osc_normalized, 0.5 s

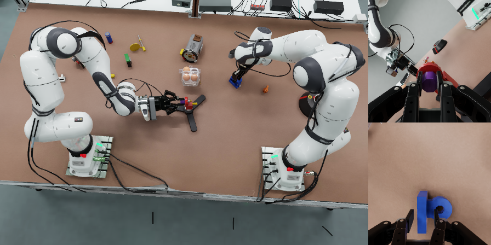R 465 -269 46, -17 16 -97, 66 -71 -24, 41. L 254 42 137, 11 -99 4, -68 -10 -72, 26. Camera -302 10 1276, 36 1 -93, 6 -100 1

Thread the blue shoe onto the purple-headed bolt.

[0.000, 0.001, 0.000, 0.000, 0.000, 0.000, 0.08, 0.001, 0.000, -0.002, 0.000, 0.000, 0.000, 1.00]
